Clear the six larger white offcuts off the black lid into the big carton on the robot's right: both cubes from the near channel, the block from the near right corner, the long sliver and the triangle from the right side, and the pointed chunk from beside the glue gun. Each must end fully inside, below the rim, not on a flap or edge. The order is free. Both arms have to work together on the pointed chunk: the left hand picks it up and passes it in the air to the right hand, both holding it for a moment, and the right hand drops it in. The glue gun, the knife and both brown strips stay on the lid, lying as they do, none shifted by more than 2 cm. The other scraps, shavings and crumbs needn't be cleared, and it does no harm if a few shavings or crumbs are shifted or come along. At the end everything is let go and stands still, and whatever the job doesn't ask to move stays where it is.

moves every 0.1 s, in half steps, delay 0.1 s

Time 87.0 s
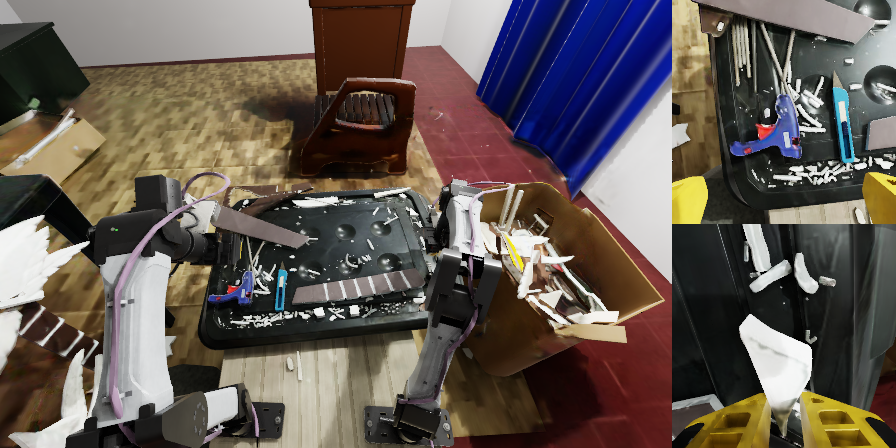C551 R574678365503600506600497498015 L434630334501588548600499500079

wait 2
R496502500
R498502500
R498502498
hold
R496502500
R496502500
R498502500
R518498498502506500500
R537494495506510499500
R571486492515518493500
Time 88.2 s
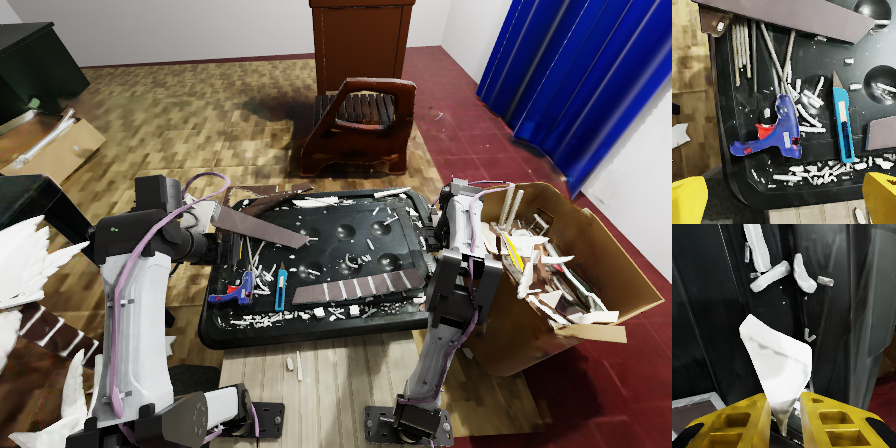C551 R574677365504600507600497498015 L434630334501588548600499500079

R601480491521526490500
R629472490527534486500
R647470495532538483500
R655476496534540483500
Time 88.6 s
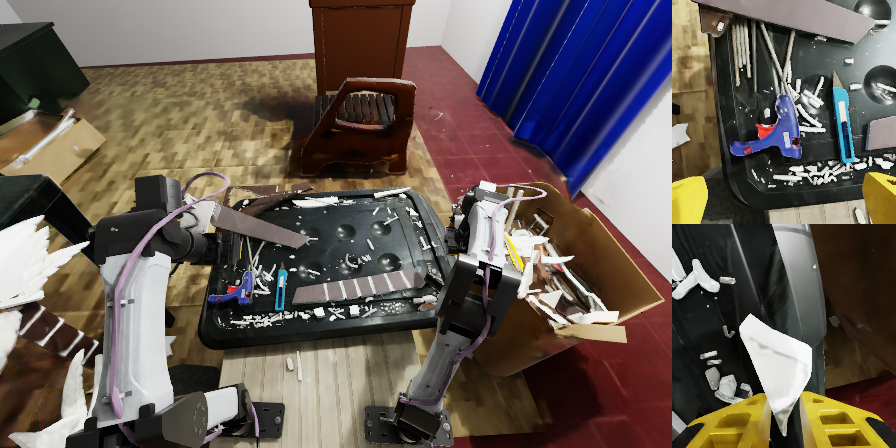C551 R590674362509598515598494483015 L434630334501588548600499500079

R657482496534540481500
R659490499536540481500
R659492501536540479500
R662498503538540479500
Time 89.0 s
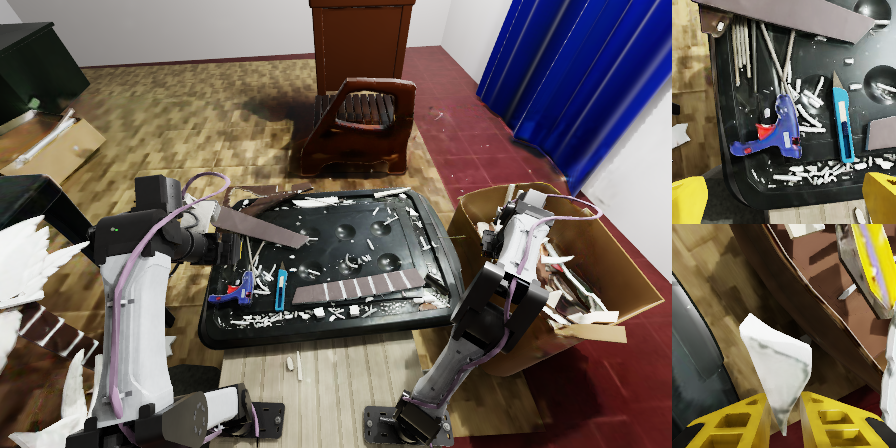C551 R615671358522594527591490460015 L434630334501588548600499500079

R664506507538540479500
R666524507538540481500
R666544509536540483500
R660554513536538485500
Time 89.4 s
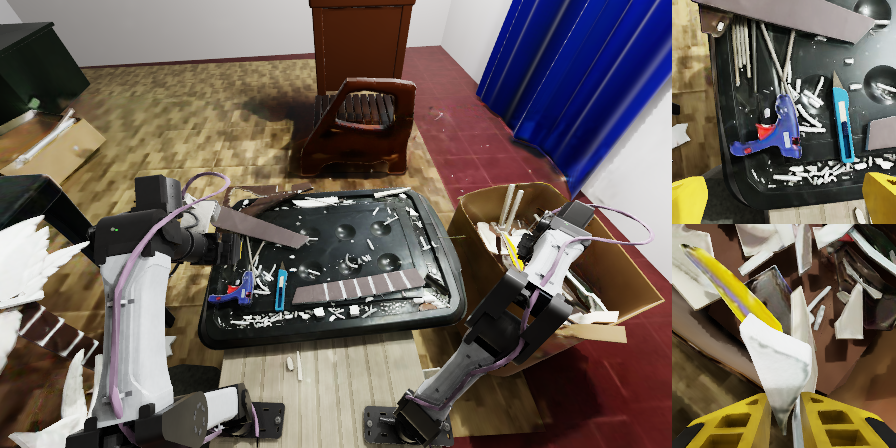C551 R642670354540584536577490437015 L434630334501588548600499500079

R653550514536536485500
R637538517534532483500
R625528518532528483500
R599524517525522486500
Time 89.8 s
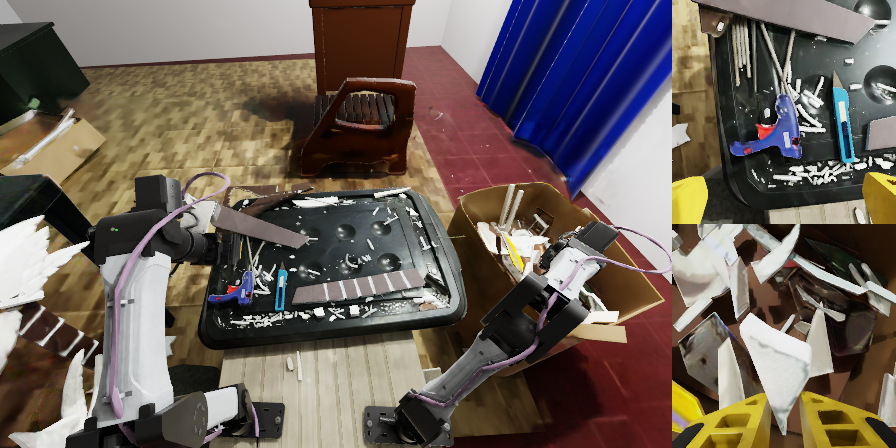C551 R660677353550578538566495425015 L434630334501588548600499500079

R583526516521518488500
R555522513515512491524
R537518511509506495524
R527516511507504495515
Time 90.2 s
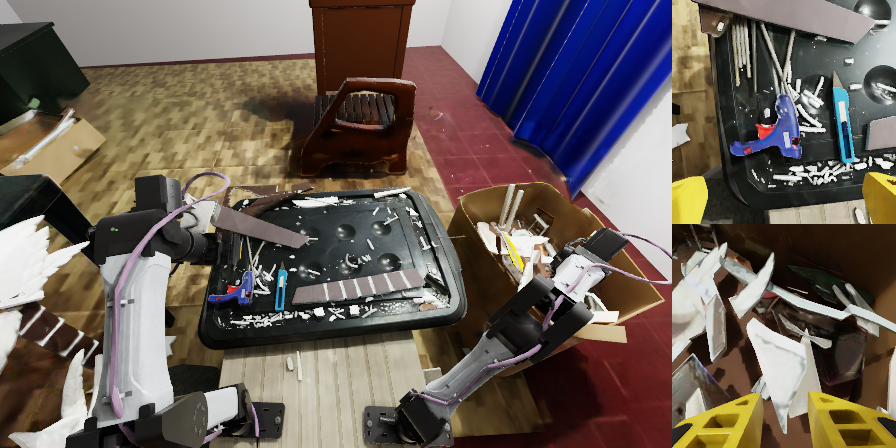C551 R669679353556573540559499419037 L434630334501588548600499500079

R525516510504502496500
R521520508
R522522506
R515518507
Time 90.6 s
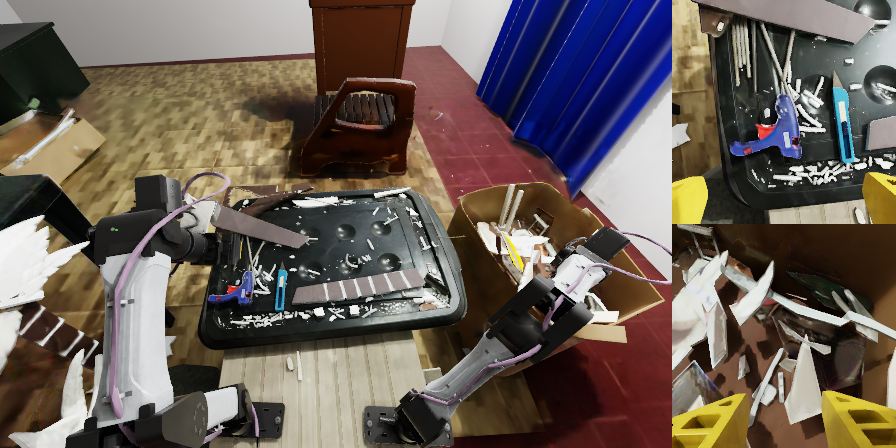C551 R669678354557572540559499419038 L434630334501588548600499500079

R513514509504502498500
R513514509
R513516509
R513516509
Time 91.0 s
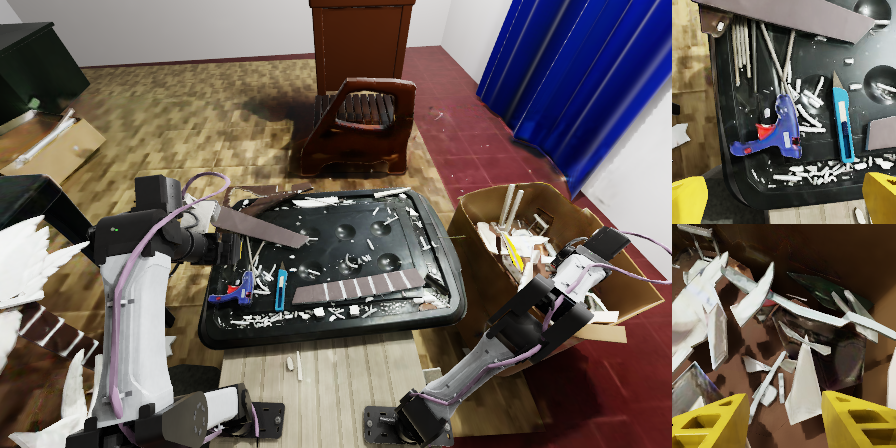C551 R670678354557572540559499419038 L434630334501588548600499500079

R513516509
R513514509
R513516509
R511516507
R511516507
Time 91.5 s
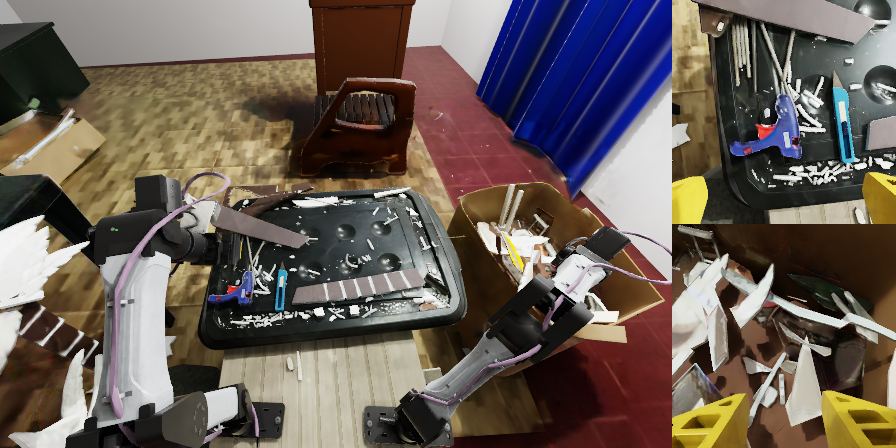C551 R670677354557571541558499419038 L434630334501588548600499500079

R511518507
R511518507
R509518507
R509518507
R509518507
R490518503496496500500
R468518499494490501500
R431516490486482505500
R403494485484474505500
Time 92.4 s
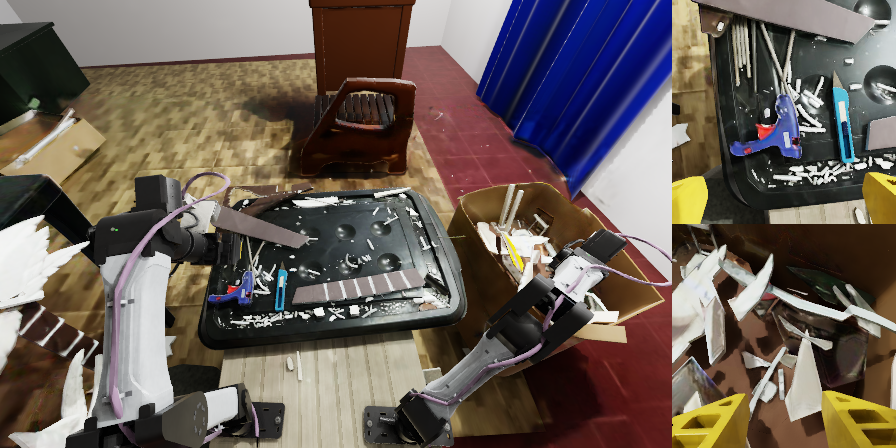C551 R667682352555574539559499419038 L434630334501588548600499500079

R373464488482464502500
R354452491480458502500
R343464486475454506500
R337482479471454509500
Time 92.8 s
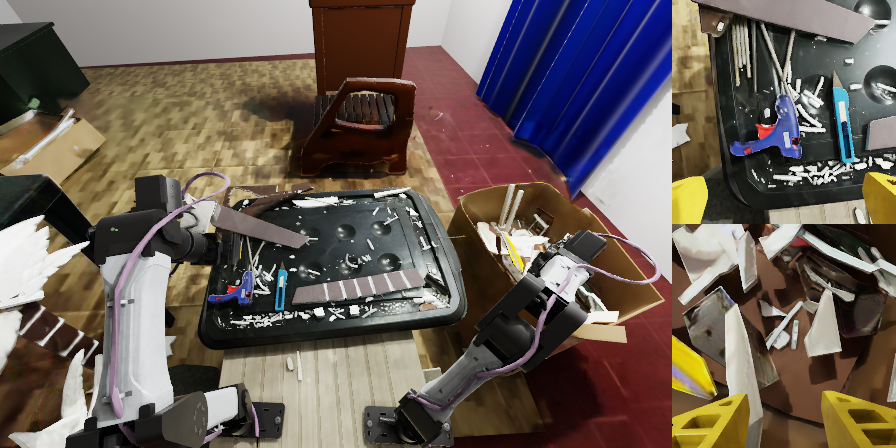C551 R648679349546580539571493430038 L434630334501588548600499500079

R334500471469454513500
R333506465466456515500
R333504463464456515500
R333502461464456515500
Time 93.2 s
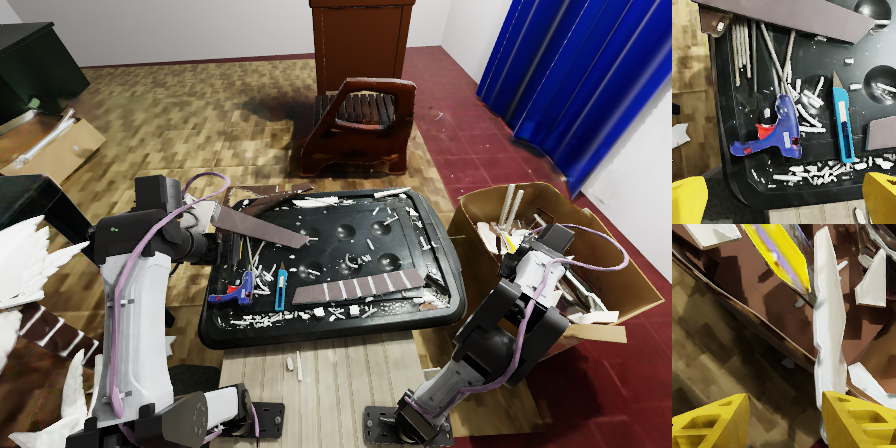C551 R622677346533587536585489449038 L434630334501588548600499500079

R333502459464458515500
R334506451463458515500
R336506447461460514500
R336506445461460514500
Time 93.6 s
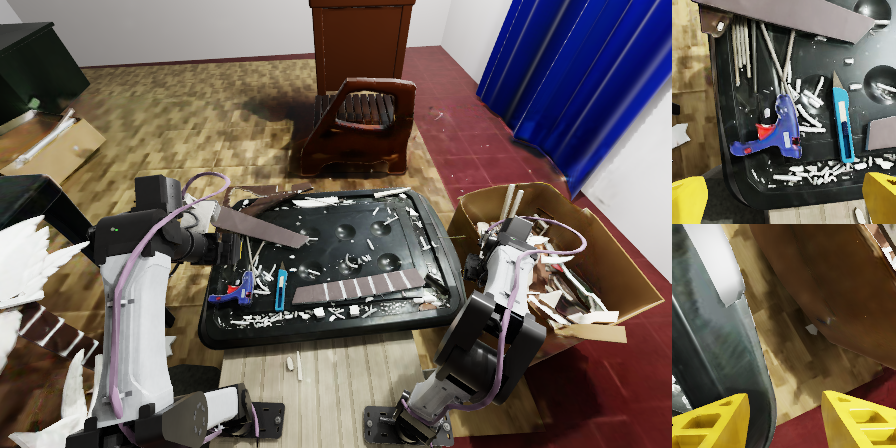C551 R596675344519594529595490471038 L434630334501588548600499500079

R339506443459460514500
R339506439459462514500
R341506437459464514500
R341504435459466514500
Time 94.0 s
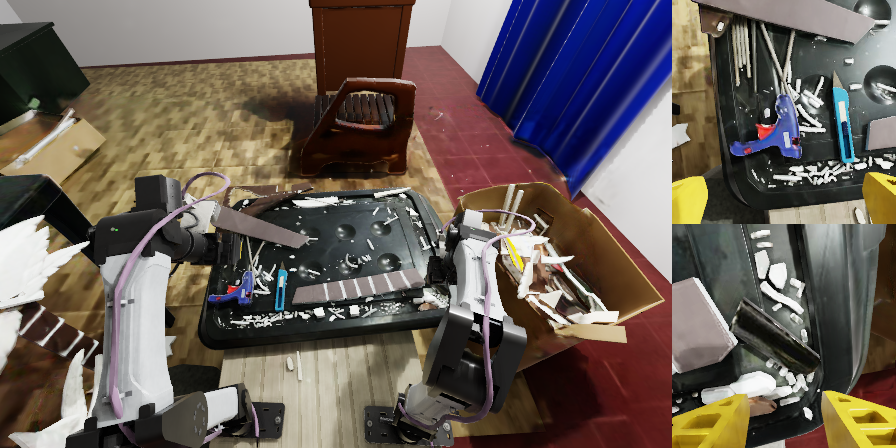C551 R566674340506598516600494500038 L434630334501588548600499500079

R345502434465476511500
R347500436471486507500
R349498438480498504500
R349502440486506503500
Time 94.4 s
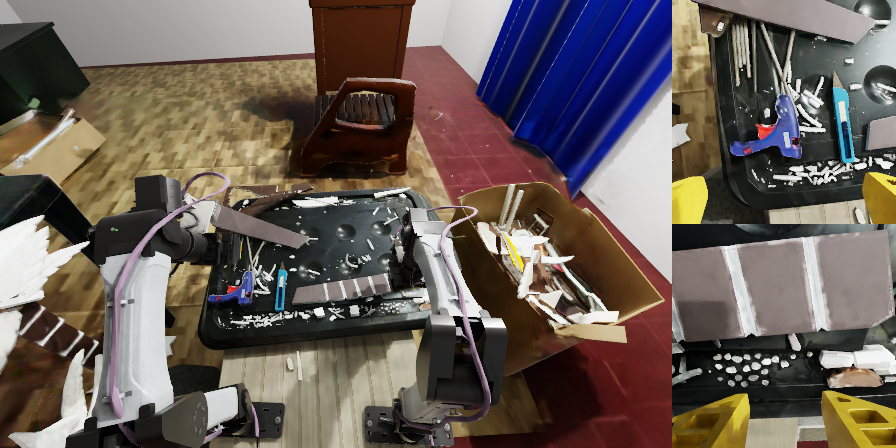C551 R543674335501600506599498516038 L434630334501588548600499500079

R364514445488512501500
R378522451492514501500
R411542462490516499500
R434558474490516499500
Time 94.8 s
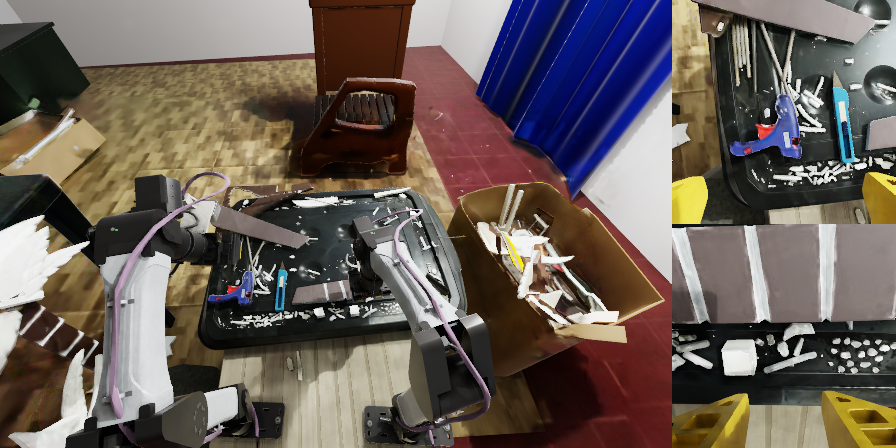C551 R519675328500600504598499518038 L434630334501588548600499500079

R465560485490514499500
R485556493492510497500
R496538496494508497500
R496524496
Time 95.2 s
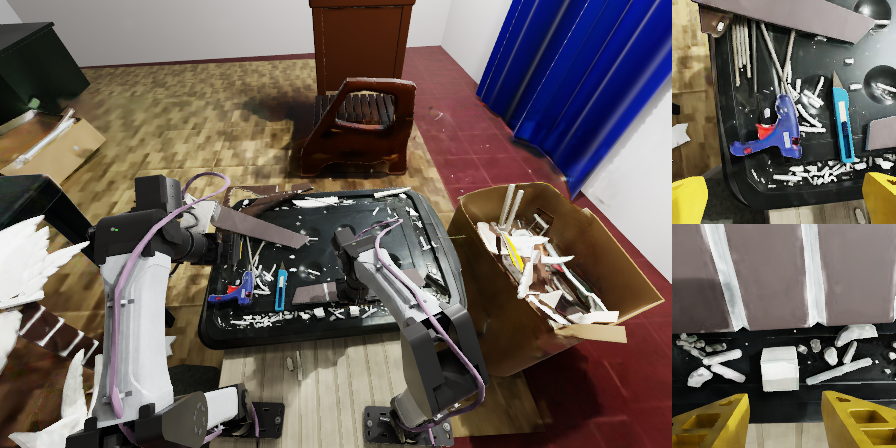C551 R513682326500600502599500513038 L434630334501588548600499500079

R501512494
R505508490494500495500
R505508488494498495500
R505508488494498495500
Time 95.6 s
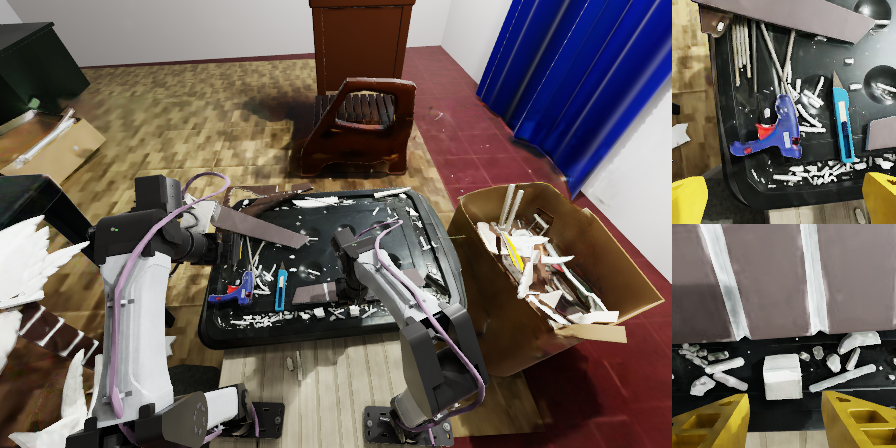C551 R513682327499600503599500511038 L434630334501588548600499500079

R505508488494498495500
R505508488494498495500
R503508488494498497500
R503508488494498497500
R503508488494498497500
R505508488494498495500
R505508488494498495500
R505508488494498495500
R503508488494498497500
R503508488494498497500
R503508490494498497500
R503506492494500497500
R503506492494500497500
R503506492494500497500
R503506492494498497500
R503506492494498497500
R503506492
R503506492
R503506492
R503506492
R503506492
R497524486492490495500
R492542481490482495500
R492552483492482497500
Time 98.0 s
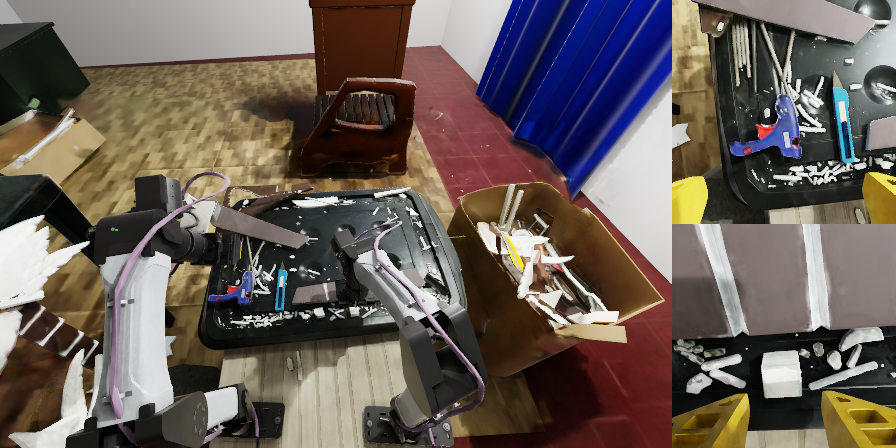C551 R513684325500600500599500513038 L434630334501588548600499500079

R494548495498488500500
R495534508504494502500
R495526512506496503500
R495518512
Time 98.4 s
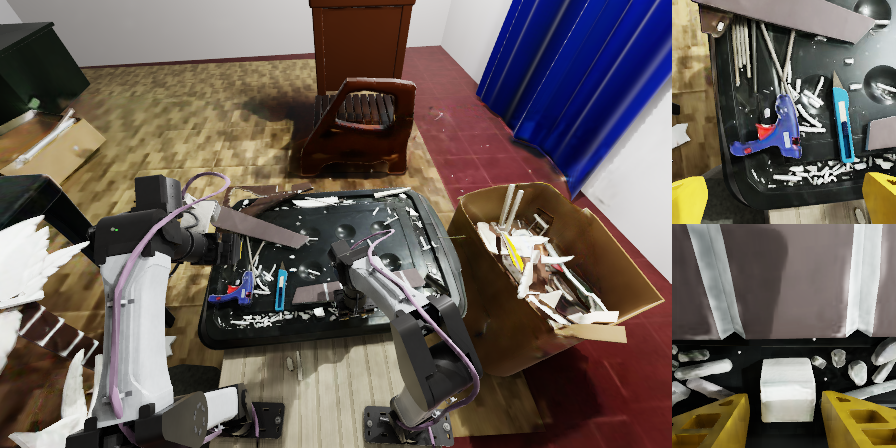C551 R512691323502600497598499519038 L434630334501588548600499500079

R495512508
R497506506
R498506504
R498504504500498500495
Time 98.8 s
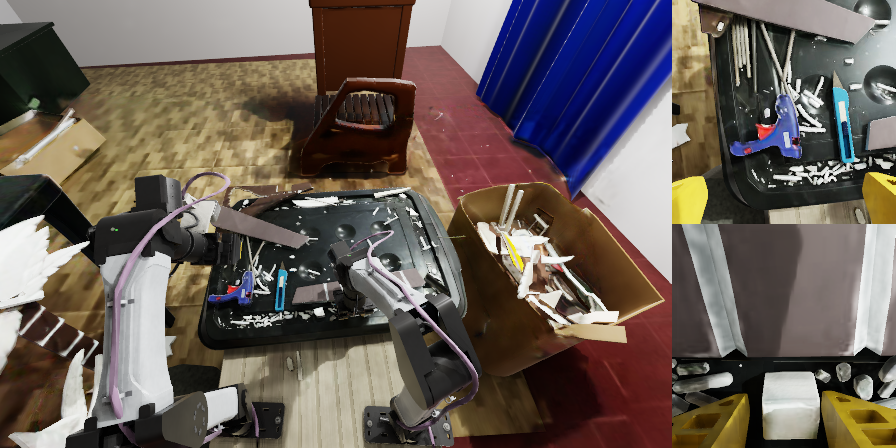C551 R512692323502600498598499519038 L434630334501588548600499500079

R498504504500500500495
R498504504500500500493
R498504504500500500493
R498504504500500500493
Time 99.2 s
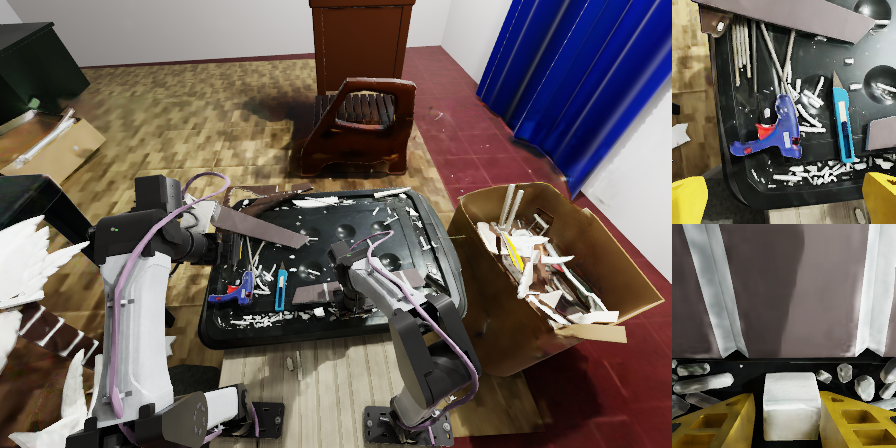C551 R512692323501600498598499519031 L434630334501588548600499500079

R500504504500500500493
R500504504500500500493
R500504504500500500493
R500504504500498500493
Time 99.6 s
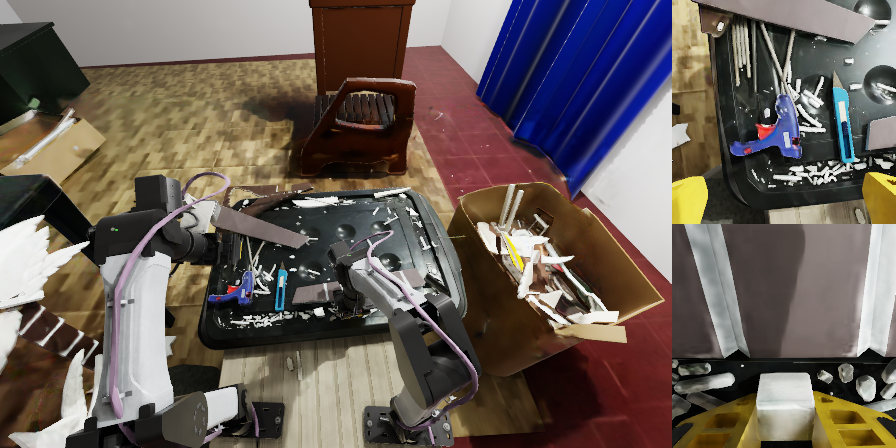C551 R512692323501600498598499519023 L434630334501588548600499500079

R500504504502498500493
R500504504502500500493
R500504504502500500495
R500504504500500500495
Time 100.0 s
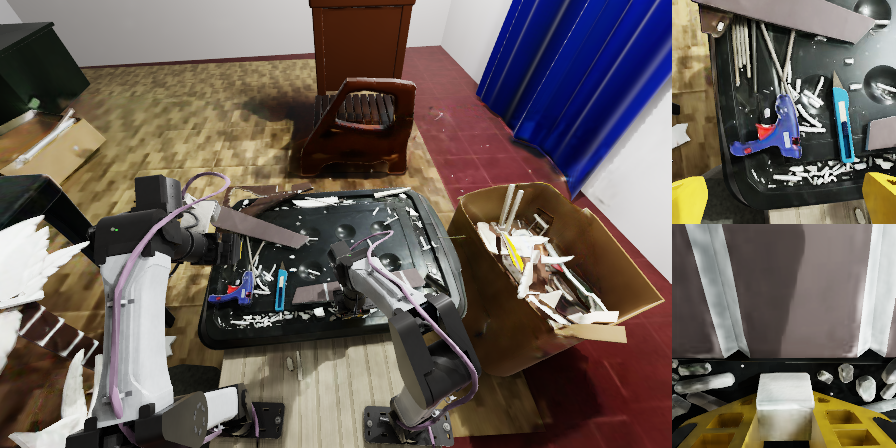C551 R512692323501600498598499519020 L434630334501588548600499500079

R500486502500500500506
R500468500498500498500
R500438500502500500500
R500410504506500503500
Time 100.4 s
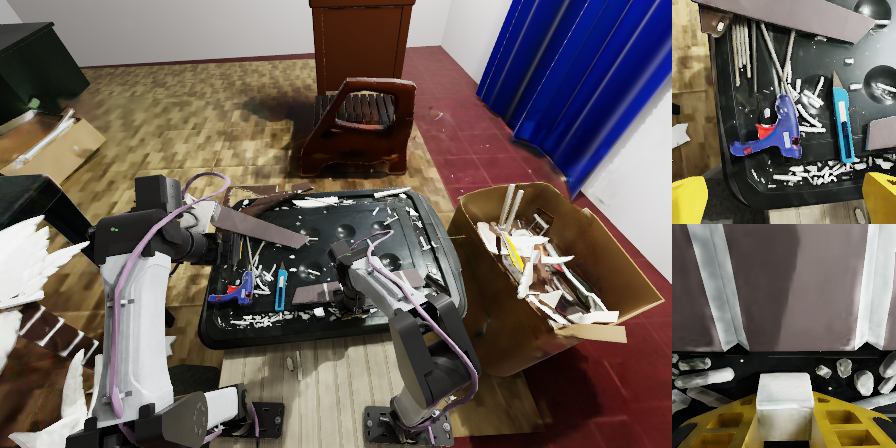C551 R512690323502600497598499519020 L434630334501588548600499500079

R500414502506500503500
R502422496
R504456496
R506480499502502500500
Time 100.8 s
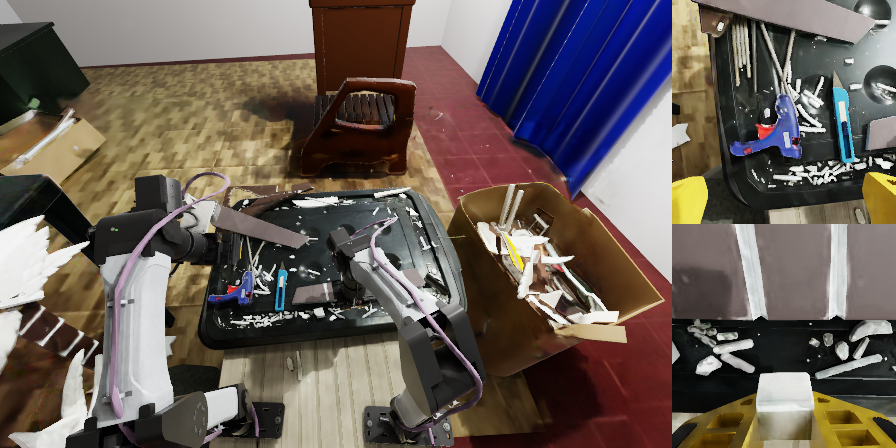C551 R511680324500600499598500519020 L434630334501588548600499500079

R504490502
R504490504
R502490504
R502490504
R502490504
R502490504
R502490504
R500490504
R500490504
R502490504
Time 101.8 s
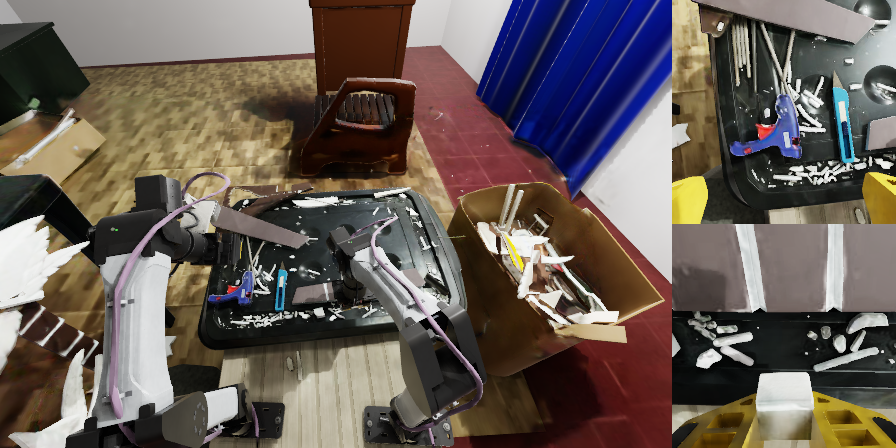C551 R511679324501600499598500519020 L434630334501588548600499500079

R500492502
R500492502
R502492502
R502492502
R500494502
R500494502
R502494502
R502494502
R500494502
R500494502
R521490508506504499500
R541488512508508497500
R577484517512516495500
R603484519517518493500
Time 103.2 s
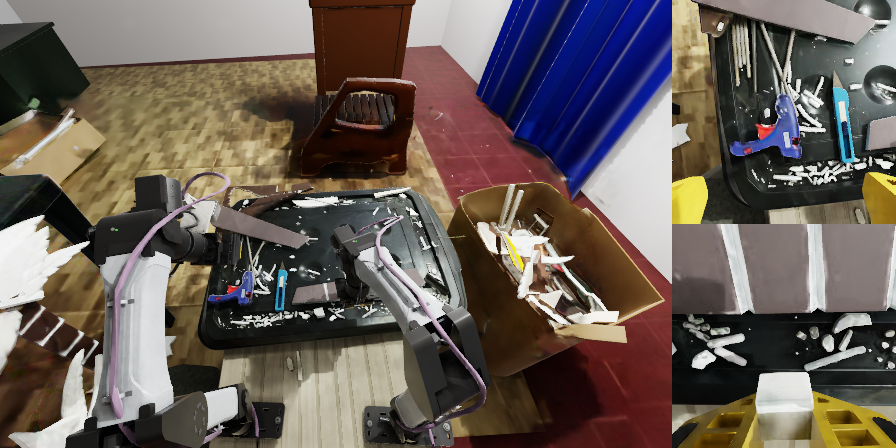C551 R515678325500600501599499516020 L434630334501588548600499500079

R628484524519522490500
R640480531523522488500
R647480536523522486500
R649480538525522486500
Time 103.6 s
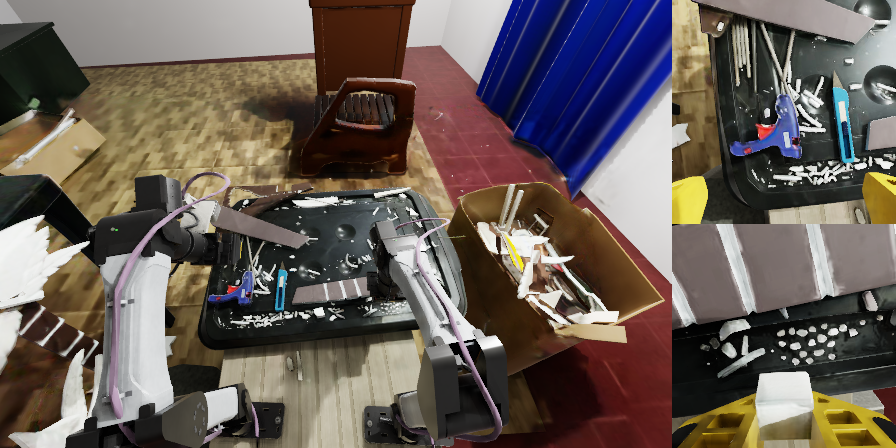C551 R539674329505599511600495497020 L434630334501588548600499500079

R649482538525520486500
R649482538525518486500
R649480540525518486500
R649478544525518486500
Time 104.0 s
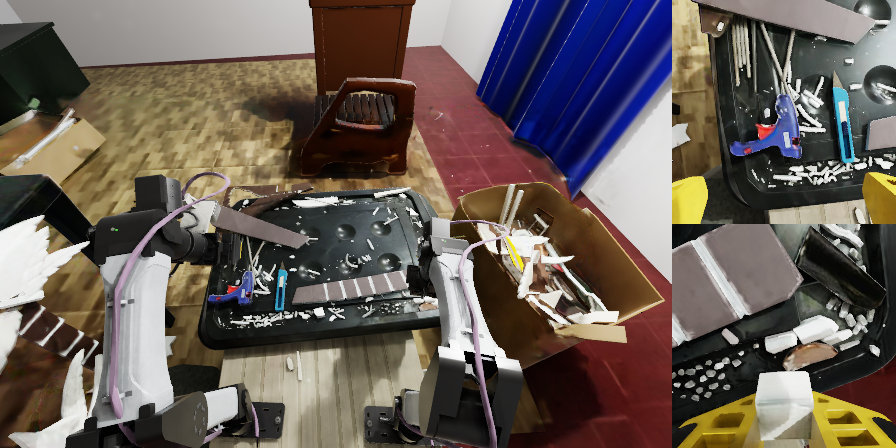C551 R563672331513597519597491479020 L434630334501588548600499500079

R650478552528520484500
R653482560530520485500
R655488560529520487500
R657490561529520487500
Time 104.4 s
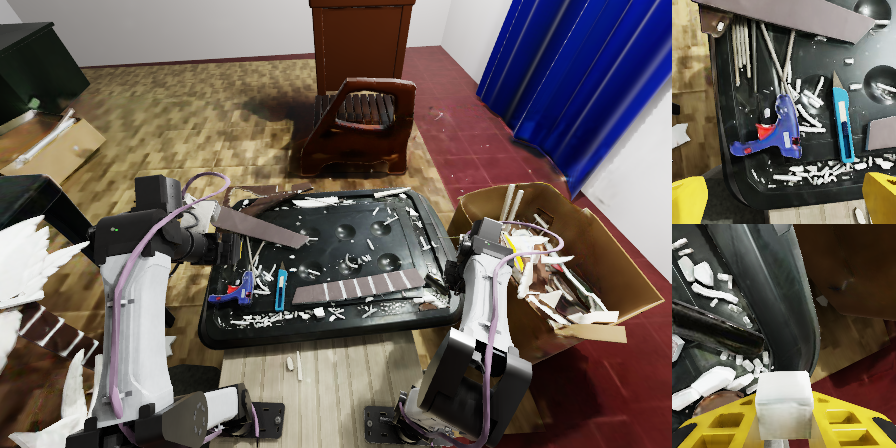C551 R585670335522594525593488465020 L434630334501588548600499500079

R659492563531522487500
R659494563534522485500
R661498561534522485500
R663500561534524485500
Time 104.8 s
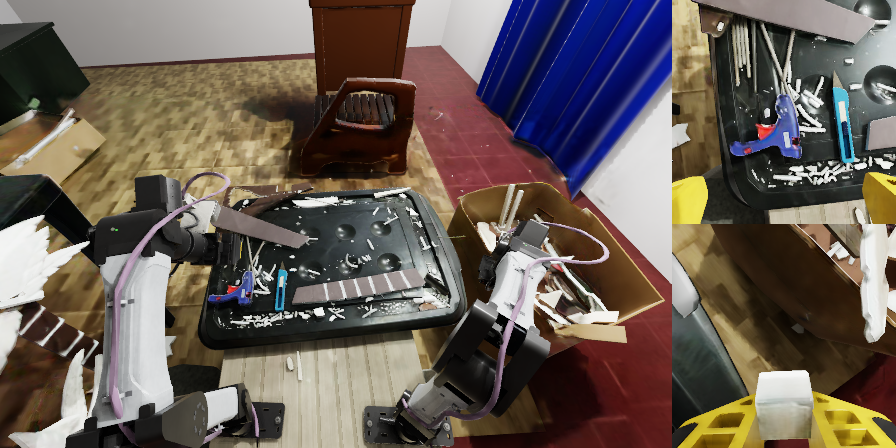C551 R609671339531590530586488450020 L434630334501588548600499500079

R665504561534524483500
R665506561534526483500
R665510557534528483500
R668510556536530485500
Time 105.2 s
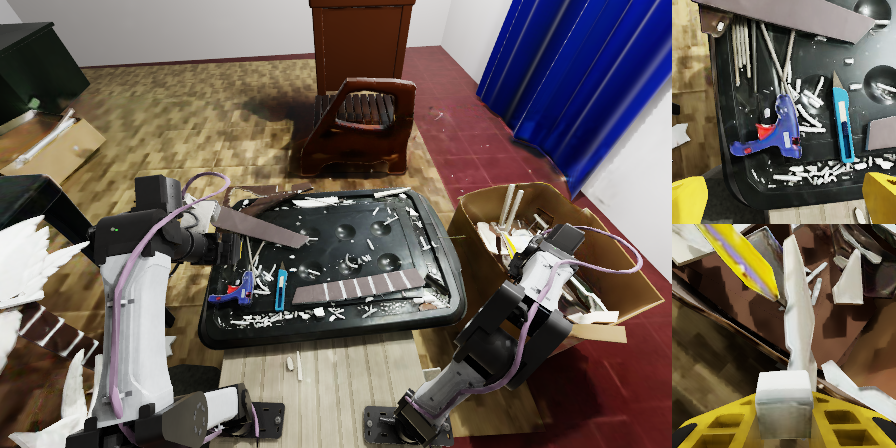C551 R633674345540585535577489437020 L434630334501588548600499500079

R662510553534530485500
R652510548534528485500
R633510542529524487500
R615510535525522488500
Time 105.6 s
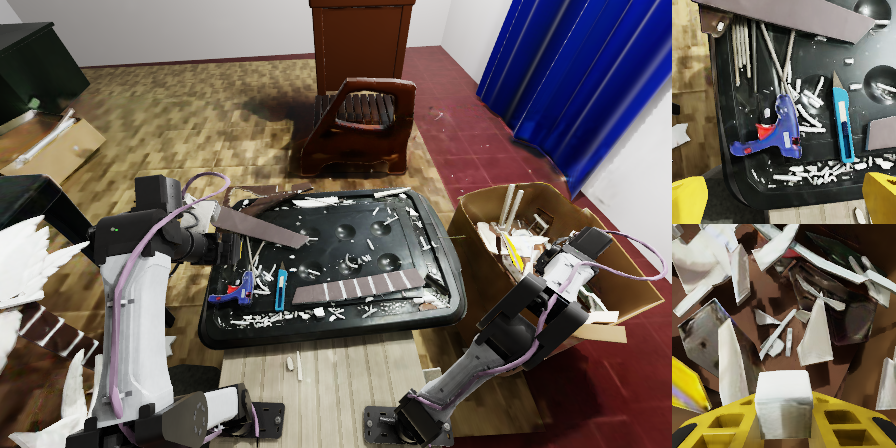C551 R656678350550578538566493425020 L434630334501588548600499500079

R594510527521518490500
R576510521517514492500
R551506515513510493524
R535502511511506495524
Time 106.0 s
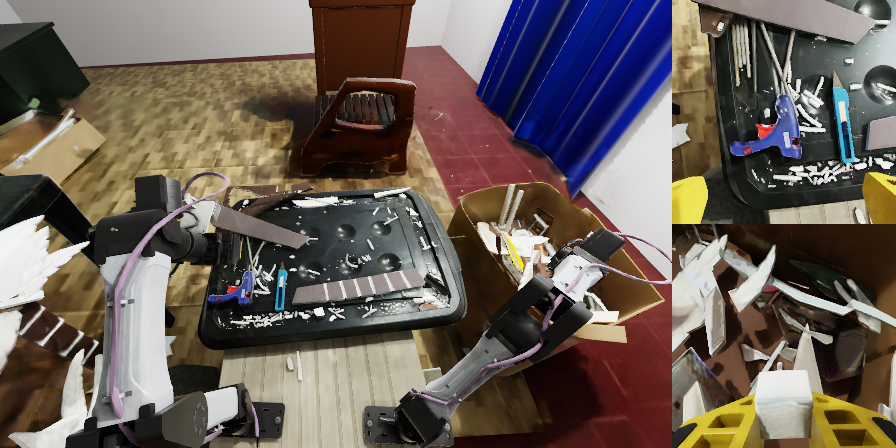C551 R668681353555574539560497420024 L434630334501588548600499500079

R523500510509504495514
R523500510509504495500
R523500510509504495500
R523500510509504495500
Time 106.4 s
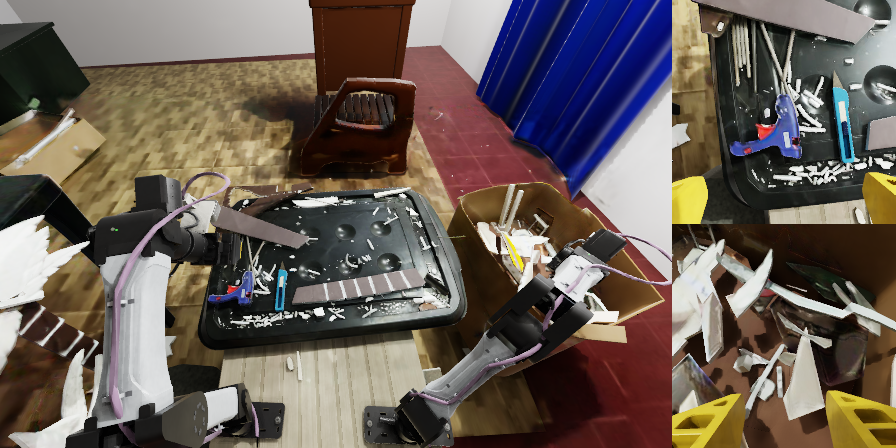C551 R669681353555574539559498419043 L434630334501588548600499500079

R519494512509502493500
R517488512509502493500
R517488512507502493500
R515490511507502493500
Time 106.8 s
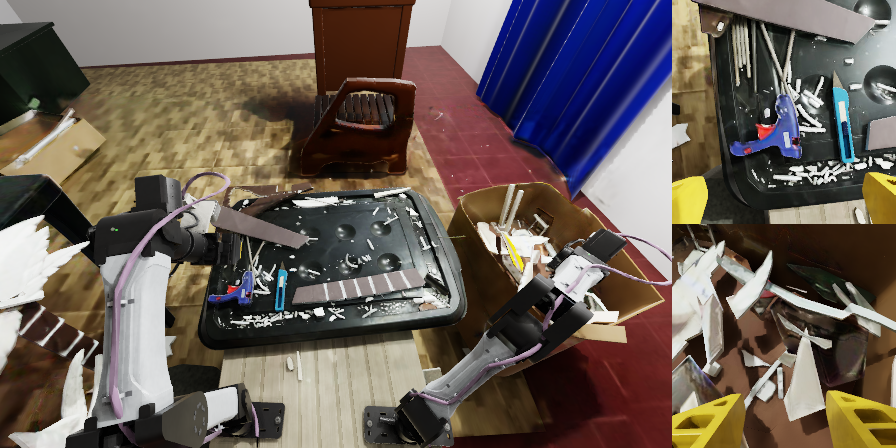C551 R669681354556573539559498419043 L434630334501588548600499500079

R515490511507502493500
R515490511509500495500
R515490511509500495500
R515490511507500495500
R515490511507502493500
R517490512507502493500
R517490512507502493500
R515490511509500493500
R515490511509500495500
R515490511507500495500
R515490511507502495500
R495490508505496494500
R474490504500492496500
R436488496494482499500
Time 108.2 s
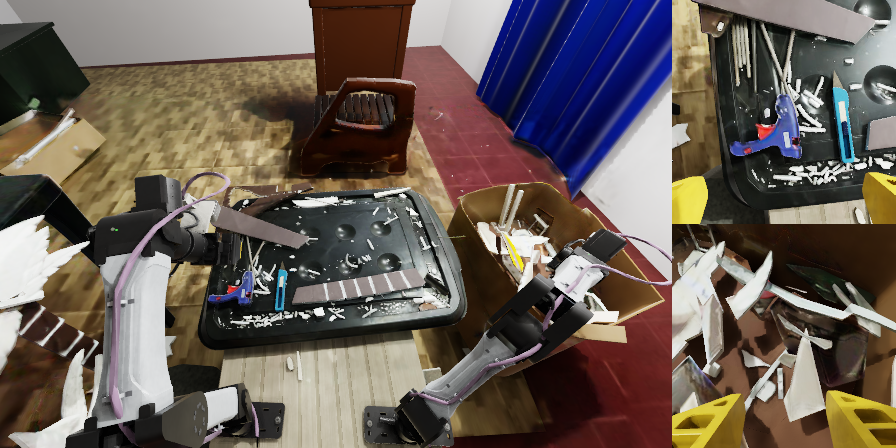C551 R668682353555574539559498419043 L434630334501588548600499500079

R410470494492476497500
R382452497490466497500
R363446500488460497500
R352456496484456499500
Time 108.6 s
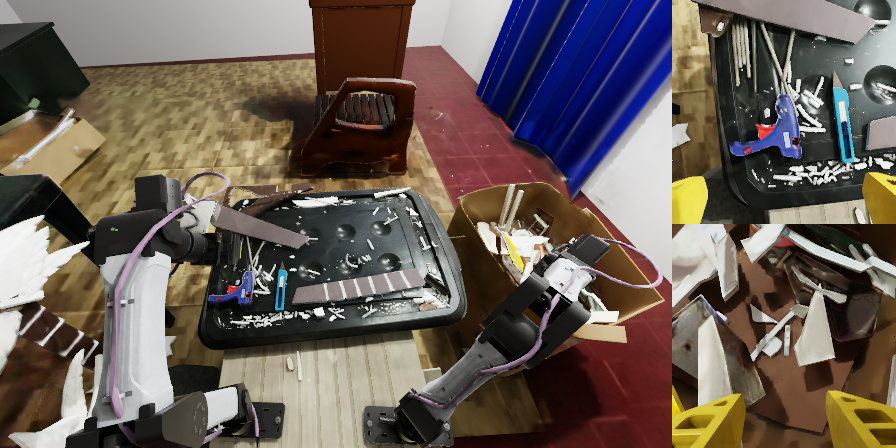C551 R653683349548580537567494426043 L434630334501588548600499500079

R348472488482456502500
R347484484477456506500
R345490480477458508500
R343490478477458508500
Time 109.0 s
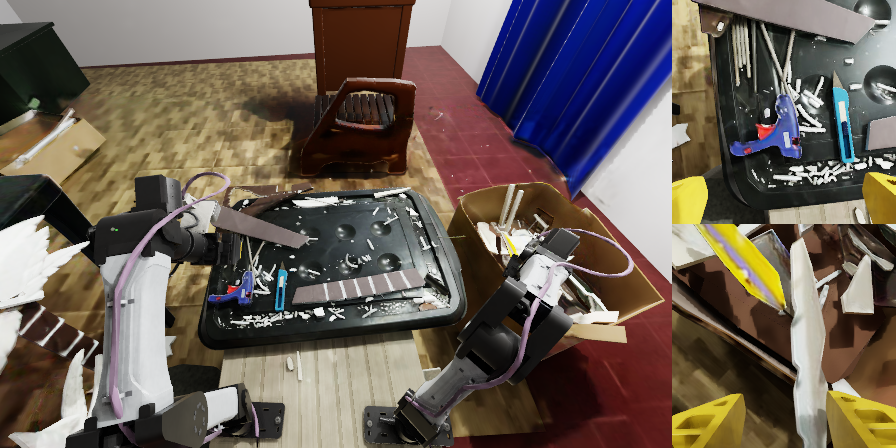C551 R628679347537585537582489443043 L434630334501588548600499500079

R342492473475458508500
R344492472475460508500
R346494470473460508500
R344498466471462507500
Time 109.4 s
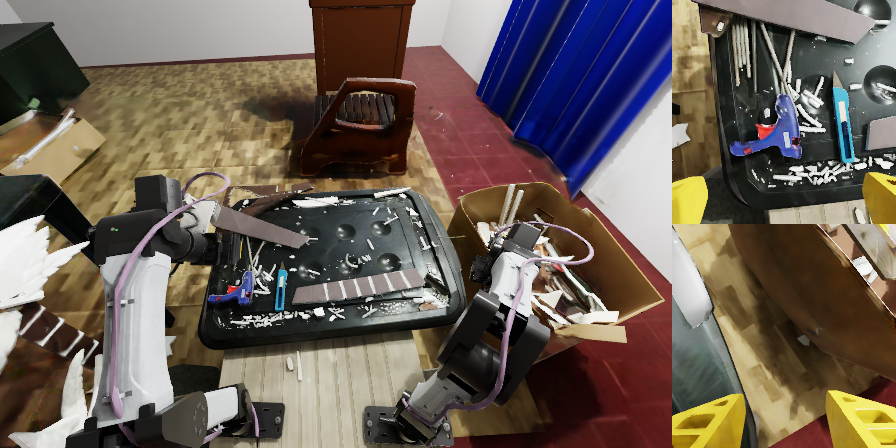C551 R602677344524591534593488465043 L434630334501588548600499500079

R345500462471462509500
R345502458469464509500
R347502456469466509500
R350502454469466509500
